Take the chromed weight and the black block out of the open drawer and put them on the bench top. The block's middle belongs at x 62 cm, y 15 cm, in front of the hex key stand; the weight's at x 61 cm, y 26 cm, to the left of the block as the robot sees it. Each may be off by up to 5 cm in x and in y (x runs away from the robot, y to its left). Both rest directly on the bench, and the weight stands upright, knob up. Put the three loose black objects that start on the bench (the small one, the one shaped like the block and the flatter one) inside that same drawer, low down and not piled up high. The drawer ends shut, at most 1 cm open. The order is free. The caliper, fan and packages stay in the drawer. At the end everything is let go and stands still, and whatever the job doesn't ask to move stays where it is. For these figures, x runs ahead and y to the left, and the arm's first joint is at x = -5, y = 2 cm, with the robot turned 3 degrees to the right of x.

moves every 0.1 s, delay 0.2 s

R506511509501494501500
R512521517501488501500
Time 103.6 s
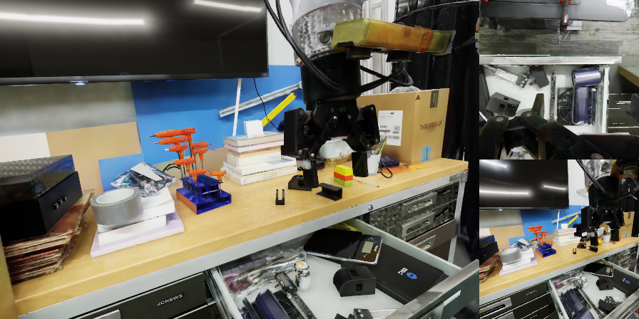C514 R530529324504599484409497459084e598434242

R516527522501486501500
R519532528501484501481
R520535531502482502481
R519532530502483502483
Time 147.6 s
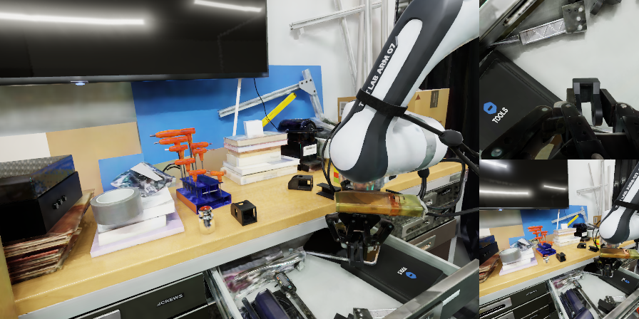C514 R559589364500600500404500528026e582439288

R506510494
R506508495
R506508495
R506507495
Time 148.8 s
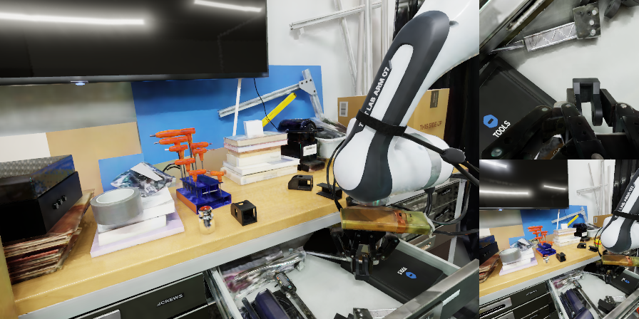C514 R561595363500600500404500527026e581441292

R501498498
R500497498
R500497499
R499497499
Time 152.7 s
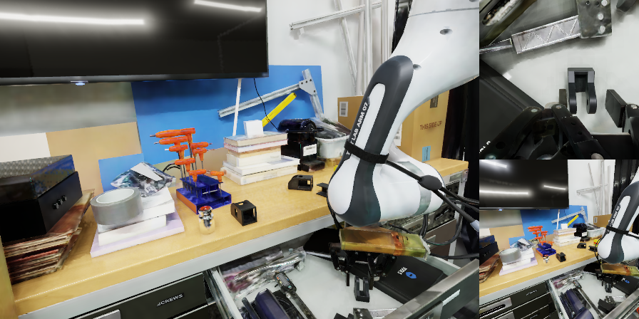C514 R561604365499600501404498527041e578446299

R498436517499479498500
R497440526499475498529
R498444532499474498529
R499446535498473497526
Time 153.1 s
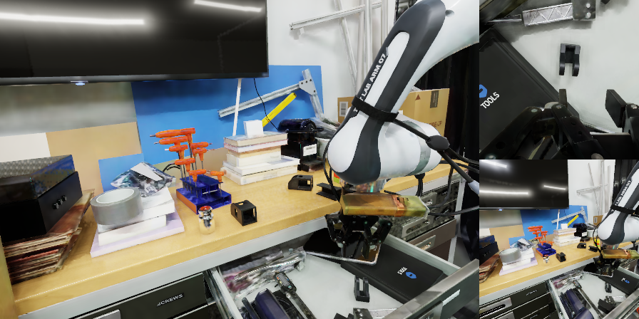C514 R559585371498600502401497510044e583440290

R500448537498473497518
R501450539498473496509
R500452540499472496500
R500461542499474496500
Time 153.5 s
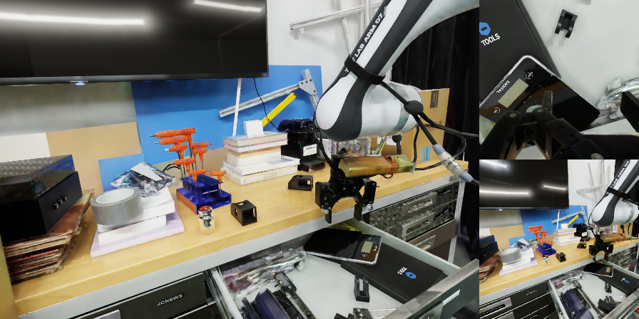C514 R556568384497600502402497479070e585439287

R499470543498475496500
R500483537498480496500
R498494540498481496500
R497501544498481496500
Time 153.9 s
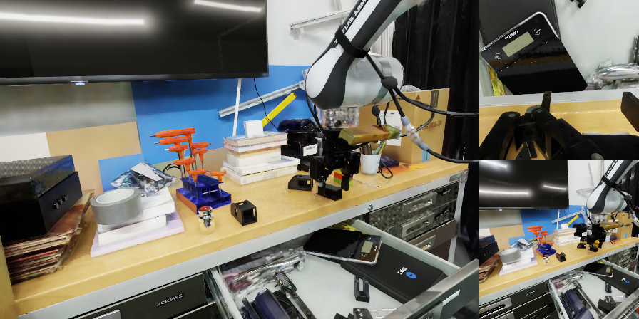C514 R555557394497600502409498458070e584440289

R496503542497483496500
R495504546497482496500
R494503549497481497500
R494503546498483497500
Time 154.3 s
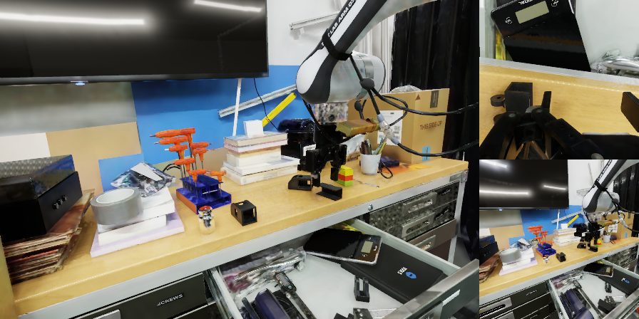C514 R553557405498600502418499442070e582444297

R494503548498482497500
R493503550498482497500
R494502547498483497500
R494502550498482497500
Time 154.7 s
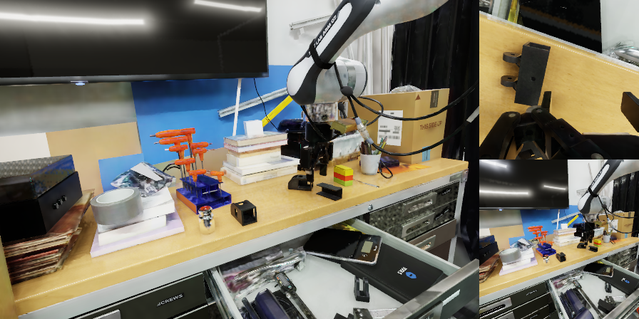C514 R551557417498600501431499428070e580451307

R494502549498482497500
R494502548499483497500
R496503537499488497500
R498503532499490497500
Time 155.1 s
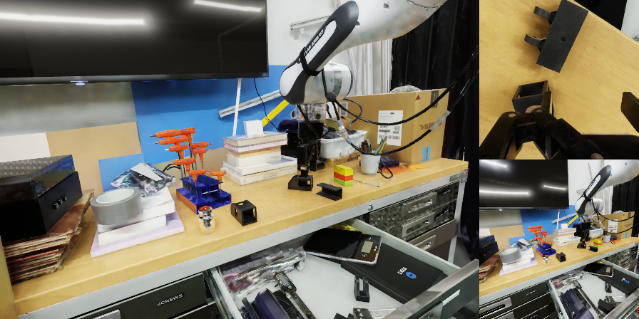C514 R549557429497600501445499417070e578459316

R498502528499491496500
R499500526499491496500
R499499524499492496500
R500500521500494496500
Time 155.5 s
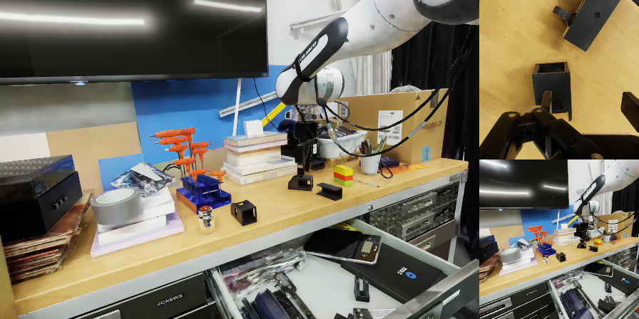C514 R547558437496600500453498412070e577467322

R501500518500495496500
R501501516500495496500
R501500515500495496500
R501500514500496496500
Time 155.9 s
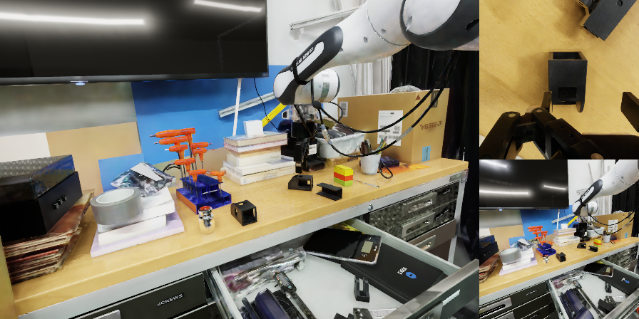C514 R547558442496600500459498409070e577473326

R501500512500497495500
R502500509499498495500
R502500506499499495500
R502500504500499496500
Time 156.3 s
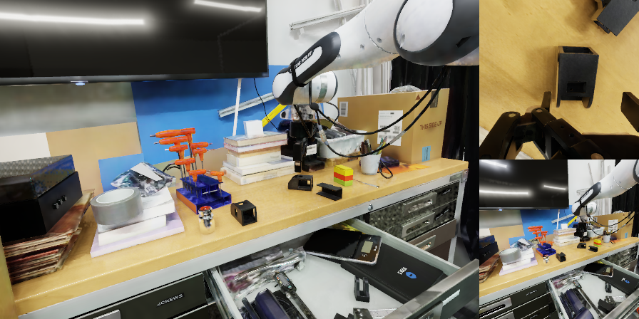C514 R546558444496600500461498408070e577476328

R503499503500499496500
R503499502500499496500
R502499502500500497500
hold
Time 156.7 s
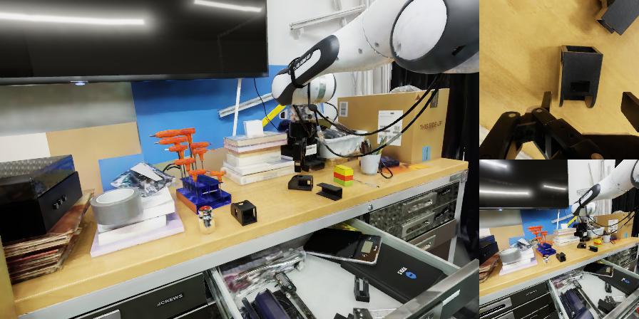C514 R547558445498600500462499407070e576478329

hold
hold
hold
hold
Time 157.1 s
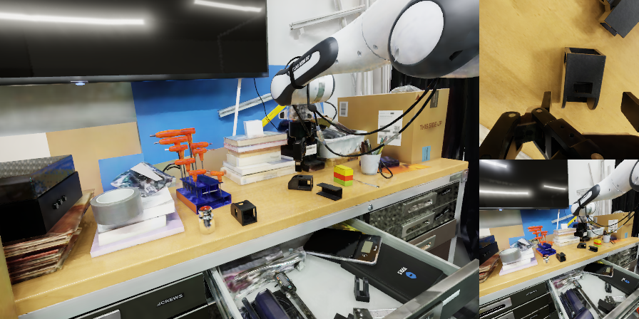C514 R547558446499600500463499407070e576480329

hold
hold
hold
hold
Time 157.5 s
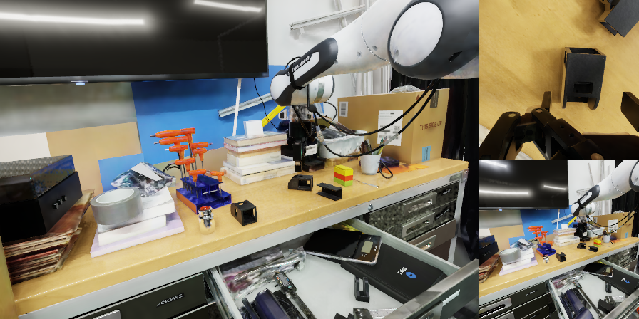C514 R547558446499600500462499408070e576480330

R501507499500503499500
R503514499500506499500
R503521500500505499500
R504524500500503500500
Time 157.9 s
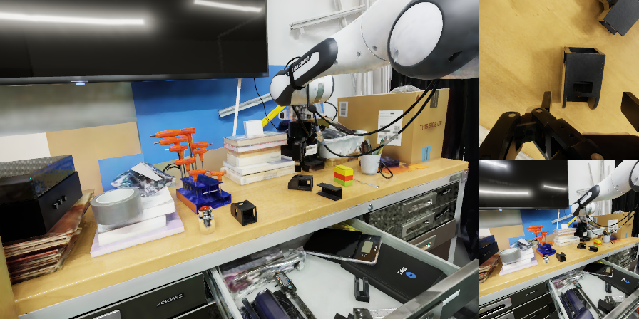C514 R547559445500600499459499409070e576481330

R503521501
R503519502
R503515502
R503513502
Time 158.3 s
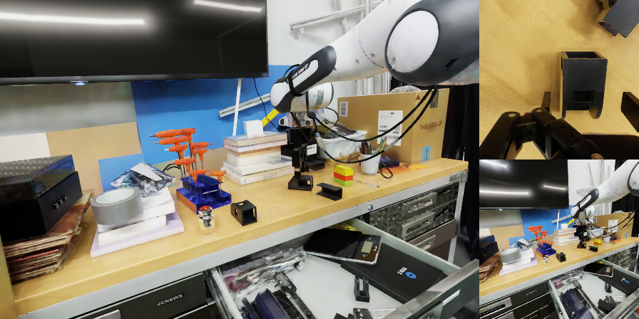C514 R547564445500600498458498409070e576482330

R503512502
R503513502
R503511502
R503510502
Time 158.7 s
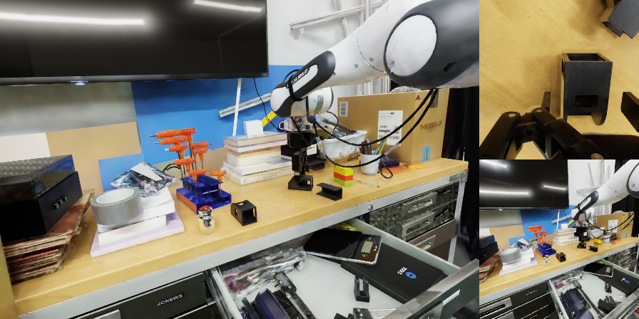C514 R547567445500600498458498409070e576483331

R503509502
R503507502
R503505502
R503504502502501500460
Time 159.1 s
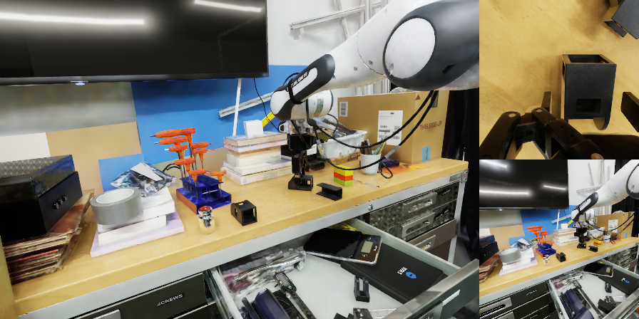C514 R547569445500600498458498409070e576483331

R503503502502501500460
R504503501501501500460
R503501499501500500460
R502499498500500500460
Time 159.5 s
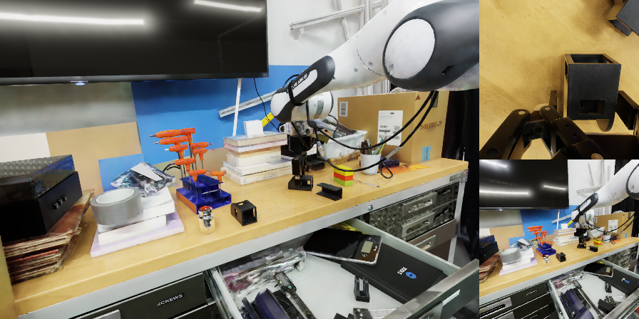C514 R548570446500600499457499410047e576483331

R501499498500500500460
R501499497500500500460
R500499497500500500460
R500499497
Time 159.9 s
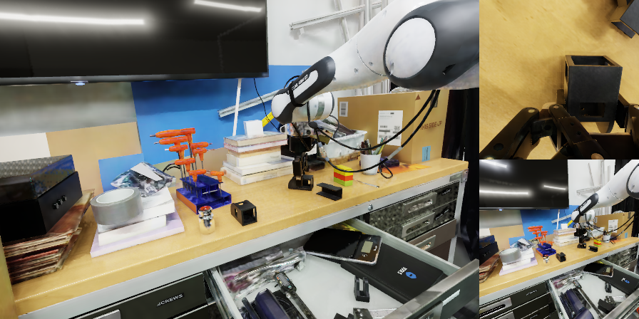C514 R548571446500600500457500410045e576483331

R499499498
R498499499
R498499500
R498499500
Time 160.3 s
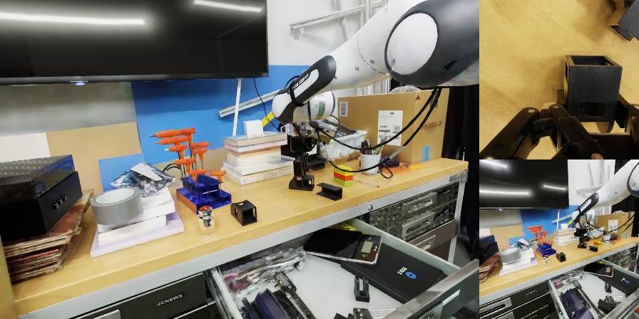C514 R548571445500600500457500410045e576482331

R498499500
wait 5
R500485501
R500471501
R500459500
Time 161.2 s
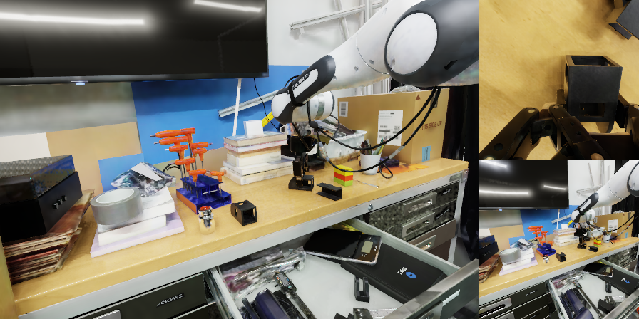C514 R548570445500600500457500410045e576481330

R500451499
R501454485499503500490
R501460473499505500490
R502476458498508500490
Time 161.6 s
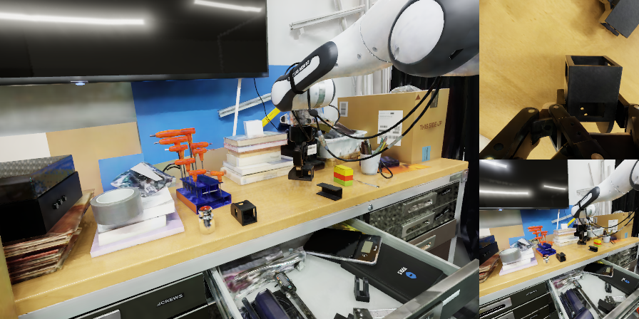C514 R548558445500600501456501410045e576476328

R503488447498509499490
R504497442498510499490
R504501454499507499490
R505501453500507500490
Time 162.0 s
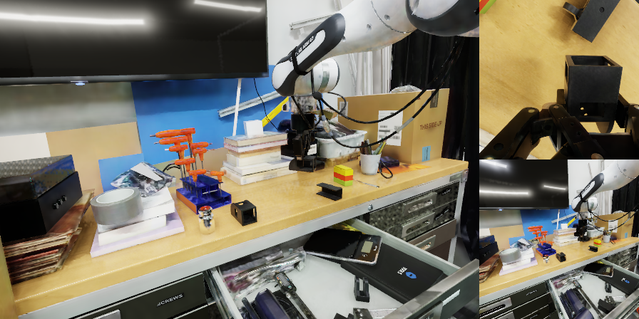C514 R547551435500600500449500414045e577465321

R505501452500508500490
R505500447500510500490
R503499458501507500490
R502498456501507500490
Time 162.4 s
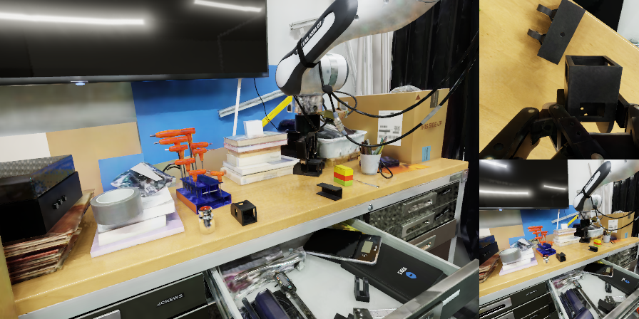C514 R549552421500600499442499419045e579454310

R501498454501508500490
R501499450501509500490
R501499461501506500490
R501499459502507500490
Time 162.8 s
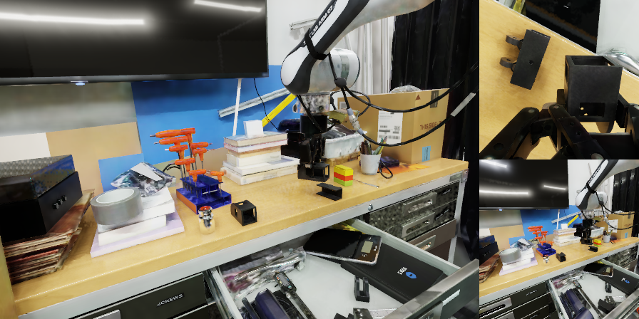C514 R549552411500600498436499423045e580448303

R501501458502508500490
R501503452502509500490
R500502463501507500490
R500511467502507500490
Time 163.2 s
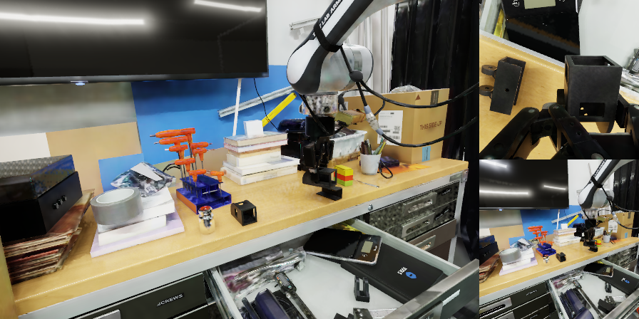C514 R550552399499600498430498429045e582442294

R500521471502509499490
R500531471502510499490
R499539476501510499490
R499543482501510499490
